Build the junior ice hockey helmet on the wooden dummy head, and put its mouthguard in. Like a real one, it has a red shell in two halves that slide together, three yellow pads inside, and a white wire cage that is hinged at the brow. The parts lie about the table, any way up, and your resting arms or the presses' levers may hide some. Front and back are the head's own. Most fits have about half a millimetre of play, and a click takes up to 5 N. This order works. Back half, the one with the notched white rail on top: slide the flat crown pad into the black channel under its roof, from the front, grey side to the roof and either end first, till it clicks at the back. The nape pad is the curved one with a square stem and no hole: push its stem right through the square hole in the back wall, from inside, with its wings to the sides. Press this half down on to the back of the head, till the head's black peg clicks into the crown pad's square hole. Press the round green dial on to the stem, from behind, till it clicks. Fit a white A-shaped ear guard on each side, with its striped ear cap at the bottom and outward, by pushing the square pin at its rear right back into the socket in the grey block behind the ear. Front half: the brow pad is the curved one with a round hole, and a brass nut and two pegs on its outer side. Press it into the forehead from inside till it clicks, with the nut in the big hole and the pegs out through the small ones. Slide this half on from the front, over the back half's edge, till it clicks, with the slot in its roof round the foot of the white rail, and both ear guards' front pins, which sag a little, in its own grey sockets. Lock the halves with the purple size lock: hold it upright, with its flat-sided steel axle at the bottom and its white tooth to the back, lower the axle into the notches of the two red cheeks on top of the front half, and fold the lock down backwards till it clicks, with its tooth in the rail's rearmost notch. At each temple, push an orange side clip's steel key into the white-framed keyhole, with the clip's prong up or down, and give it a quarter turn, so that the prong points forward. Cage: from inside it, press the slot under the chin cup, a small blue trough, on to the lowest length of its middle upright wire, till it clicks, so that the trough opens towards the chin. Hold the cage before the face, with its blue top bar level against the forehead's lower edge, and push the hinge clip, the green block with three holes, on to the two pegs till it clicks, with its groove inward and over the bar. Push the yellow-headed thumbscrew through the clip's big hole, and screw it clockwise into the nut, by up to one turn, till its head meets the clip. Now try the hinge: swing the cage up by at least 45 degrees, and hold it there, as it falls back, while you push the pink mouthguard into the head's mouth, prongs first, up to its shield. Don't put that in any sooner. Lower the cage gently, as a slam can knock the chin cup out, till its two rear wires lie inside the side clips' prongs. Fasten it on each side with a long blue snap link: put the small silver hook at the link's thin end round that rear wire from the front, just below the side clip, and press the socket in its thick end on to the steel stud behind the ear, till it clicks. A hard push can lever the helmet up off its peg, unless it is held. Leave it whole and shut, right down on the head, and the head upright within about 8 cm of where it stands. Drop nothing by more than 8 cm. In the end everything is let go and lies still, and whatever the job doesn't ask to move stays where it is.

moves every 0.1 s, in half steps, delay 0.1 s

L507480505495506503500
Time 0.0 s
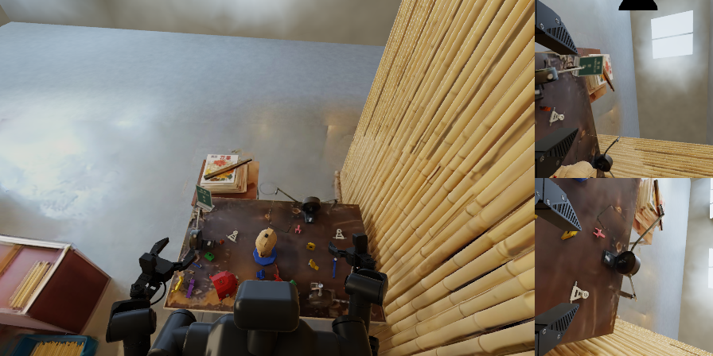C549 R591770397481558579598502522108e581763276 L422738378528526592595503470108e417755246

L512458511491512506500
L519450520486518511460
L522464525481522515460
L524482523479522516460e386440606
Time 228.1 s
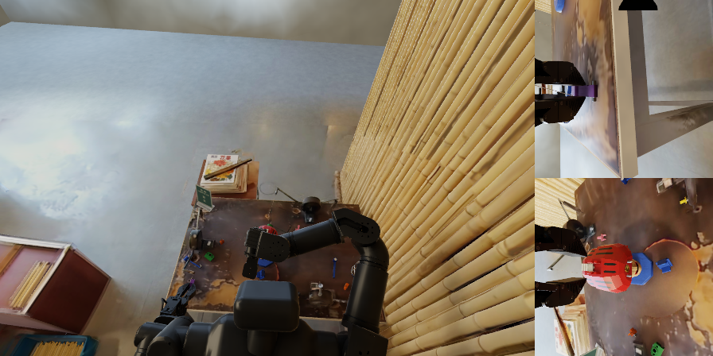C549 R502746385514584553403500525036e578668345 L418809354511566575401500515017e408737230

L500500500500500500483
L500500500500500500483
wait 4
R502480502495506503500 L503494486
R505460505490512508500 L505488473
R506444511487520514496 L506470450
R508444510484524517500e521480488 L502452435
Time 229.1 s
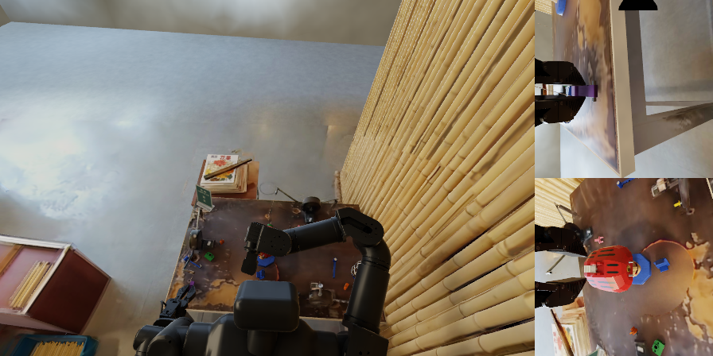C549 R503741385514587547405498531036e579667344 L419807350511565575401500515017e409734226

R506450509484524519500e521480488 L524452452503500494490
R506452511484524521500 L545460476504500489490e495446475
R503464507484520517500 L562462494509504483490e482456490
R501472504487516516500 L565462498512510482490
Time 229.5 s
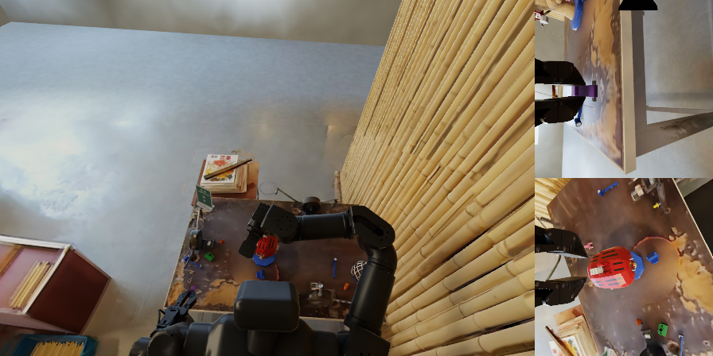C549 R504732386509594534412492547032e583664342 L425798343514562577401505515017e411723218

R500478502487514514500e510486492 L567466499510510482490
R502484502492510509500e506480491 L545476501507504487490
R503480507494510509500 L544474506509506487490e481484502
R502482500489512512500 L553464512513510486490e474484507
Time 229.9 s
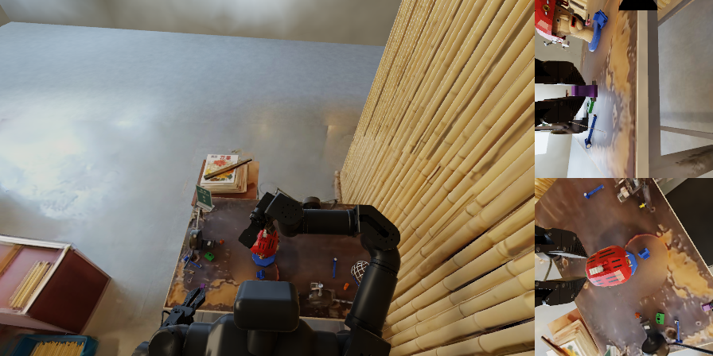C549 R504728386504597526417489555032e585663341 L436791344525554580403514521017e410719217

R499478504489516514500 L561462512515512487490
R500486502492510511500 L544476506510508490490
R500488500492508511500 L543472510512508492490
R498486498489512512500e510492492 L550462518516512491490
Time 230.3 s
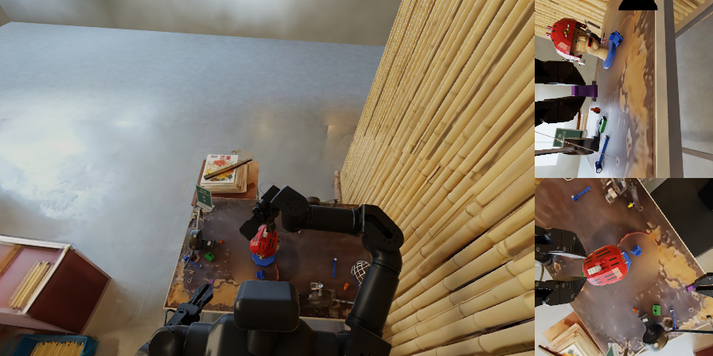C549 R504725385498598519423487562032e586664341 L446784346535545583406520529017e408718218

R498480502487514516500e510490492 L559454522518514489490e478510518
R501484504492508511500 L538470515512508492490e479506516
R501486504494508511500 L538472515513508494490
R496486499489510512500 L547462521517512495490
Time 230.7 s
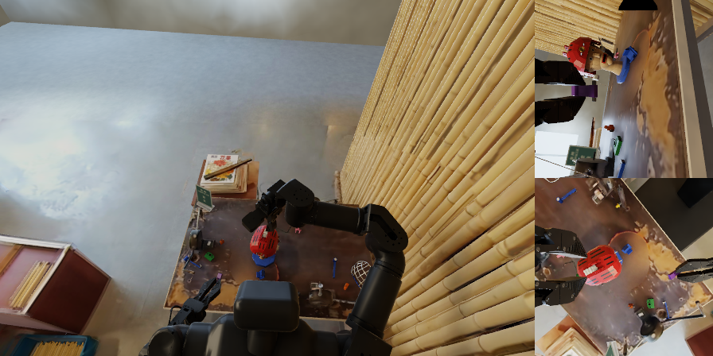C549 R503723385491599512428486568032e588663340 L455777350543533584410521538017e405720220

R496484501489512516500 L556452525520514494490
R498490502492508511500 L537466517513510494490
R498496502492508511500 L537468517513510496490e476518528
R496500497489510514500 L545460521516514499490e470524537
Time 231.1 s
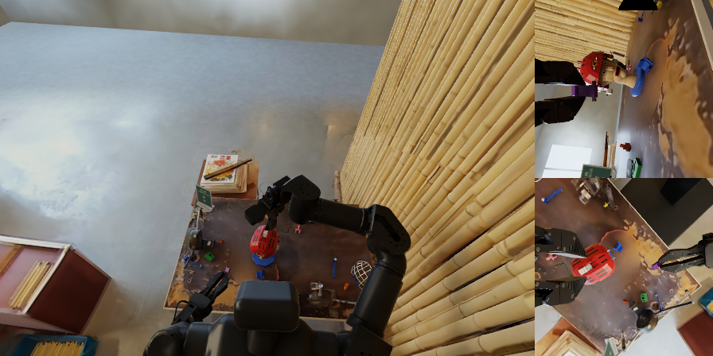C549 R503720385484598506434485574032e590665340 L464770354551522583414519547017e403725224

R498500500486512518500 L554452525518516500490
R500500500491508513500 L537466519513510498490
R500500502497504506500 L537464519512510500490
L547458521514514503490
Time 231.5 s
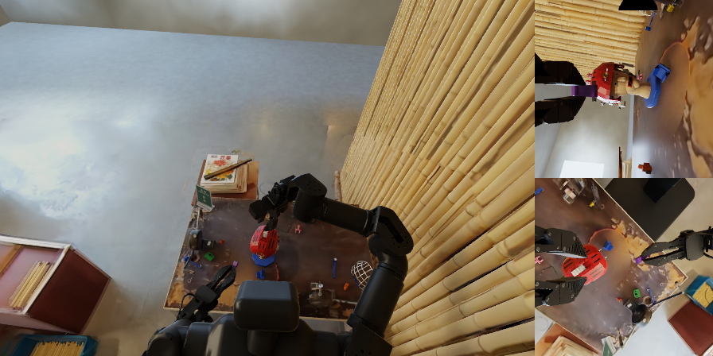C549 R502720384475597500440484578032e593668340 L472762358558514580419514556017e399730231

L556448525516516501490e470534561
L537462517512512500490e474520548
L537464517510512502490
L545458521509514504490
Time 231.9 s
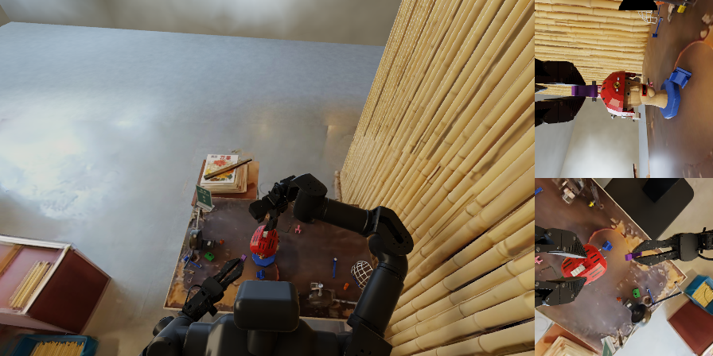C549 R502720384475597500440484579032e593668340 L481755362565509575424508565017e395735241

L554444527512516502490
L537460519508512502490
L530458524510512502490e481516566
L532452533512514502490e478516583
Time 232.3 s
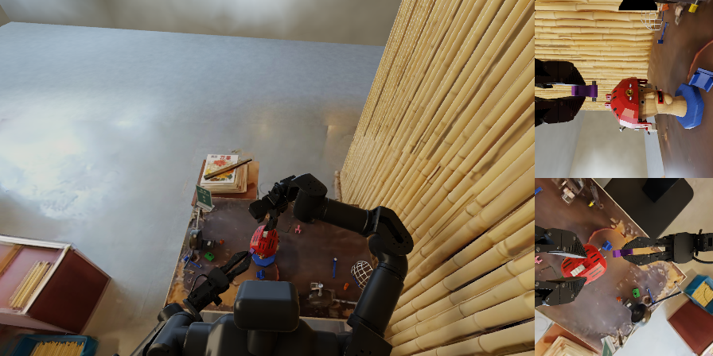C549 R502720384475597500440484579032e593668340 L489747366572506569431503572017e392742253

L531446541516514503490
L521462530512510500490
L509470526510508500490
L503474525510508500490
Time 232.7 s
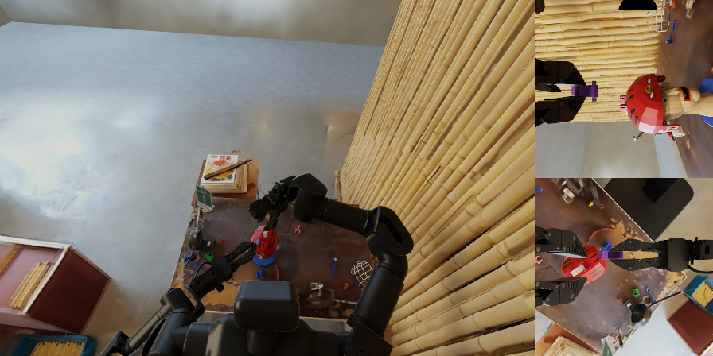C549 R502720384475597500440484579032e593668340 L494739372578501563437495578017e390745266

L501474527512506500490
L500480522510504502490e490494533
L501484516506504501490e488492528
L501486515506504501490
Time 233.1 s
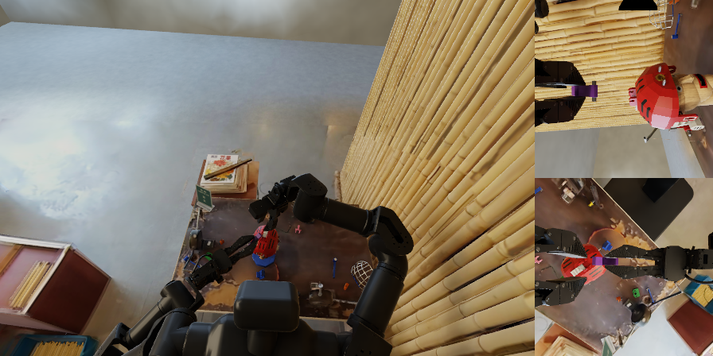C549 R502720384475597500440484579032e593668340 L495734377580498560440490580017e389745272

L502488513506504499490
L500490510
L500490510504502501490
Re501490496 L502490511
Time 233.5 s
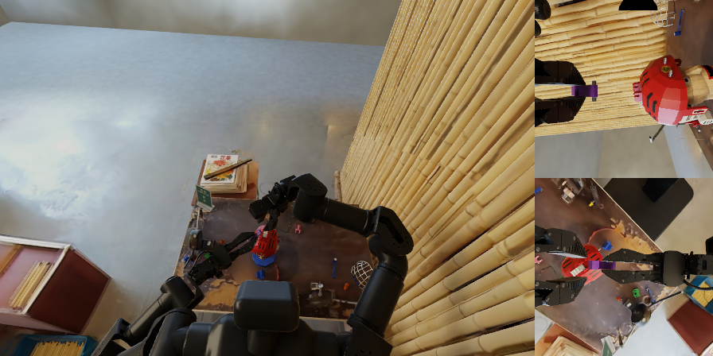C549 R502720384475597500440484579032e593668340 L495732379582496558442487581017e389745275

Re501490496 L500494508
hold
hold
hold
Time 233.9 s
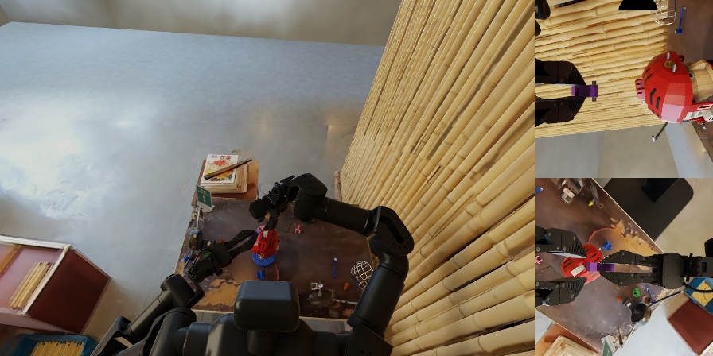C549 R502720384475597500440484579032e593667339 L495731381582495557443486581017e389745277

hold
R496518499
R492532500
R492536498
R496522499
R496518499
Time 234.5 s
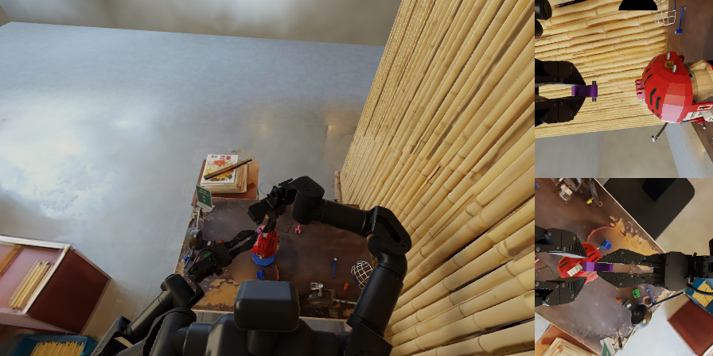C549 R501725384475597500440484579032e592669340 L495731381582495557443486581017e389745277

R496518499
R496520499
R496518499
R498514500
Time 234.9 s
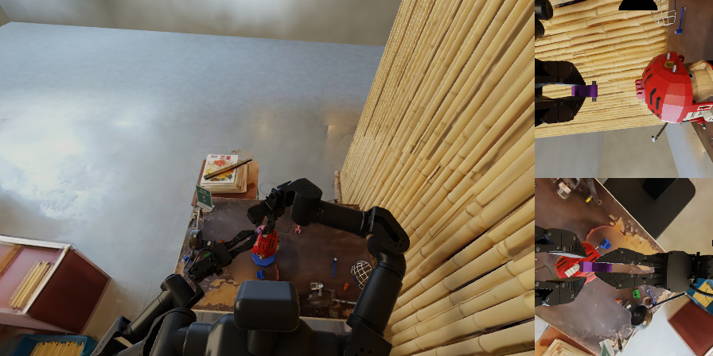C549 R500728384475597500440484579032e592670341 L495731381582495557443486581017e389745277

R498512500
R496514501
R496514499
R500508500
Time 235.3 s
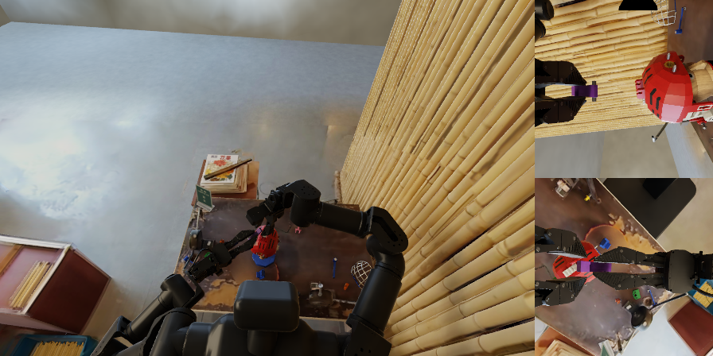C549 R499730384475597500440484579032e592671341 L495731381582495557443486581017e389745277

hold
R500502500498500498468
R500502500498500498468
R500500500500500500477
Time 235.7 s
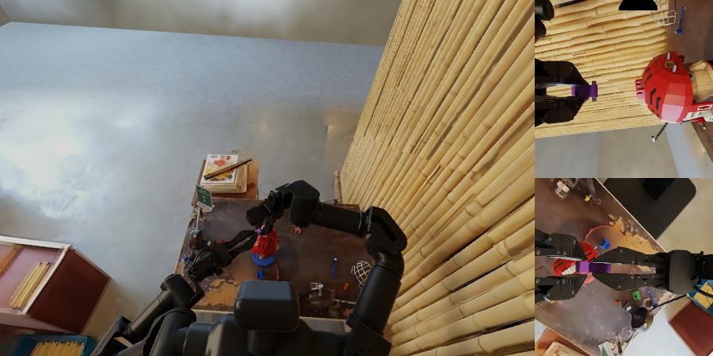C549 R499731384475597499440485579020e591671341 L495731381582495557443486581017e389745277

R500498500500500500483
R500498500500500500483
R500500500500500500483
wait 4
L500500498502500498514
L500500498502500498511
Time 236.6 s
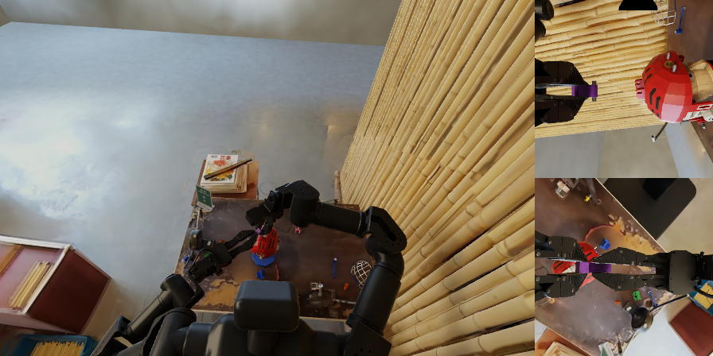C549 R499731384475597500440485579018e591671341 L495731381582495557443486581017e389745277

L500500500500502500508
hold
L497500504
hold
